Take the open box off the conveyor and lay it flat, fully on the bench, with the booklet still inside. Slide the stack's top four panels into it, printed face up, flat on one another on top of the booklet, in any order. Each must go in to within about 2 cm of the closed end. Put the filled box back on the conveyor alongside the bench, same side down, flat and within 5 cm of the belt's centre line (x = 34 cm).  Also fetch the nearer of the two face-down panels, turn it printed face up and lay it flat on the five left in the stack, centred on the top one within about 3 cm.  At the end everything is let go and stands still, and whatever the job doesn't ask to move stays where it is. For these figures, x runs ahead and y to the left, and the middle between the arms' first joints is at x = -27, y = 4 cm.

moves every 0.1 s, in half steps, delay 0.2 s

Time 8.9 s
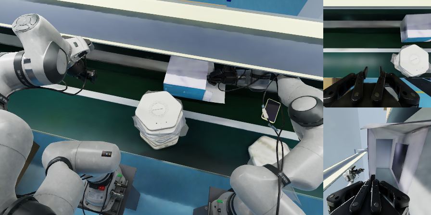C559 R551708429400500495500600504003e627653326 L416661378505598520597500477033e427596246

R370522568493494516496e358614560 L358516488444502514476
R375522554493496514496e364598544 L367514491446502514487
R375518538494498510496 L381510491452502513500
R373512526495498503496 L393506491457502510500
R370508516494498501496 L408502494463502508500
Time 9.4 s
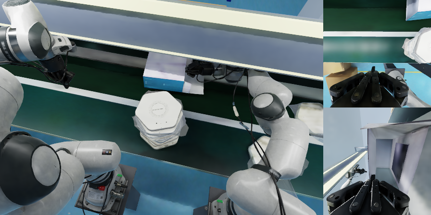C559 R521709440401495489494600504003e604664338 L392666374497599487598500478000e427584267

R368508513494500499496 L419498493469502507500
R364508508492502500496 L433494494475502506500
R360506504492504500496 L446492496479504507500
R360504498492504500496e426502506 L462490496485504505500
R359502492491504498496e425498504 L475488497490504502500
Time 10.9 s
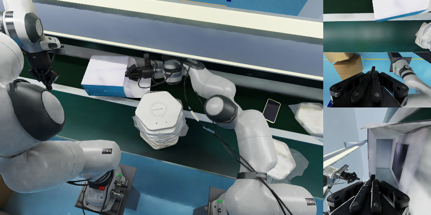C559 R434706425401502485502600503003e560663339 L377667372492594466597500477000e426579286

R370484459491506496496
R372484457491508496496
R377482452493508497496e418500463
R380482447493508497496e421498460
R386480439495508497496
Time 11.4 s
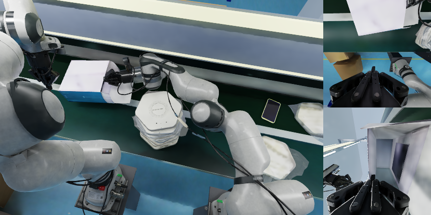C559 R407702412401504485504600502003e546661334 L376667372492594466597500477000e426578286

R391480432497508497496
R401478424499510496496
R407478414500510498496
R417476402500508498496
R427476393498508498496
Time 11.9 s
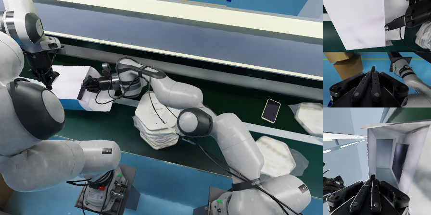C559 R384696395401506489506600501003e534657328 L376667372492594466597500477000e426578286

R440488386497508497496
R451498382497508495496
R481536433495506489496
R505568487495504485496
R521582530494504481496
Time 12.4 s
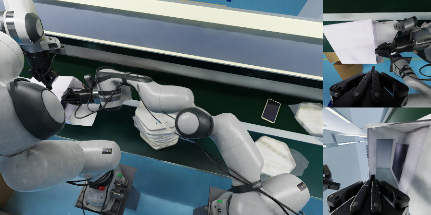C559 R370693372401509492509600501003e530652324 L376667372492594466597500477000e426579286

R525586548491504479496
R515568540492502483496
R502544526493500487496
R493524514494500491496
R490516508494500493496
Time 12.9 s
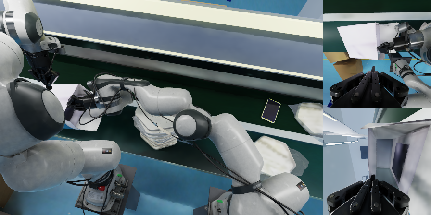C559 R374707375402520494520598499003e529652323 L376667372492594466597500477000e426579286

R492510508495500495496
R496508511
R497506513
R499506515
R499506513
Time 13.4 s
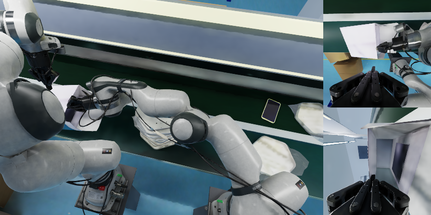C559 R373708375403522494523597498003e527653322 L377667372492594466597500476000e426579286

R498506511
R498504509
R497504505
R497504503
R496506501
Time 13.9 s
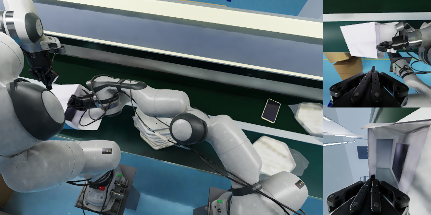C559 R373708376403524494524597497003e526653322 L377667372492594466597500476000e426579286

R498506502
R498506502
hold
hold
hold
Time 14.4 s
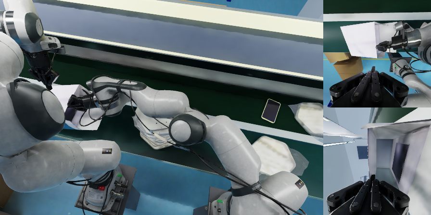C559 R373709376403523493524597496003e526654321 L377667372492594466597500476000e426579286

hold
hold
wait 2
R510516498503500495528
R518534496505498487529
R527550494506498480527
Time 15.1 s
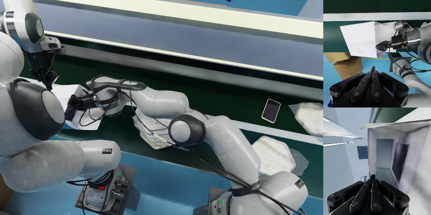C559 R372709376403523493523597496005e526655321 L377667372492594466597500476000e426579286

R535566492507498476516
R539570491508500472506
R541570491508500470500
R553548490506500472500
R565528490505502474500
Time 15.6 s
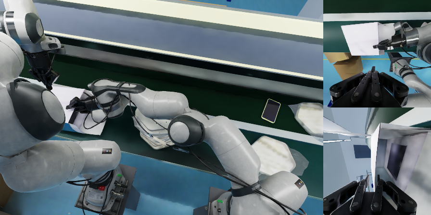C559 R376719376405532492532595501031e526654321 L377667372492594466597500476000e426579286

R577514489503502477500
R590506488503502479500
R611472482500502484500
R625440474497504488500
R633408464497504497500
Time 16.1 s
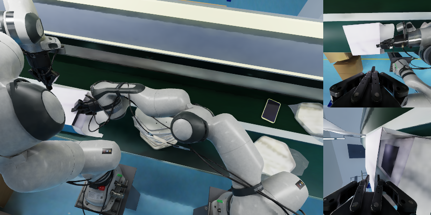C559 R383720375408540494540592502031e532646324 L377667372492594466597500476000e426579286

R638390457497504503500
R640390448495506507500
R639398443493506508500
R640410436490506510500
R639418432488508513500
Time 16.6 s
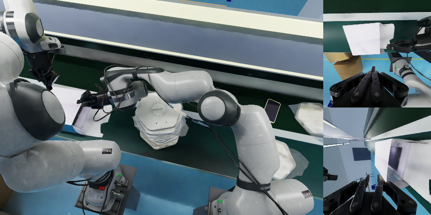C559 R399696374405530497530595494031e552630330 L377667372492594466597500476000e426579286

R644428429487510513500
R648434428485510516500
R653446425481510516518
R656454420479510517518e660436454
R662470417475510518515e659436440
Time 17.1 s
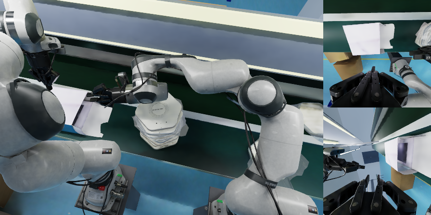C559 R420675369401514503513597481034e580622332 L377667372492594466597500477000e426579286

R665484414475510516505
R669500413472510514500 L543516507507504496500
R669510413472510514500 L585532516517510492500
R670518415472508514500e653482407 L624546524524514489500
R668520416471508517500e652496399 L647552525530516485500
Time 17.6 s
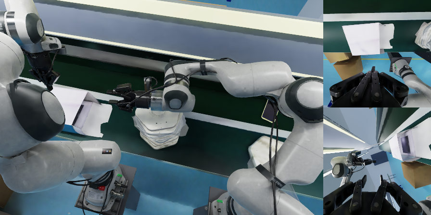C559 R447666361400498510495593464050e608618324 L380668373491594468597500475000e426579284

R666522418471504517500 L652554522531516485500
R664524419473502516500 L652552520533516484500
R661524423475500516500 L650552520533516482500
R658522428477500517500e631538352 L650552522533516482500
R657524432481498515500e610524338 L648552522533514482500
